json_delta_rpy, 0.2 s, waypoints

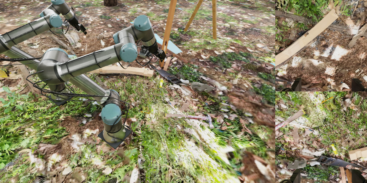R 376 -357 485, 50 0 -87, -2 100 -1, 87. L 384 365 468, 47 2 -88, 4 100 4, 87. Camera -418 -825 1040, 59 45 -67, 61 -79 0

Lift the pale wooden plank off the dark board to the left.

{"left": {"position": {"x": 19.6, "y": -1.8, "z": -100.7}, "rotation": {"roll": 6.5, "pitch": 7.7, "yaw": -12.6}}}
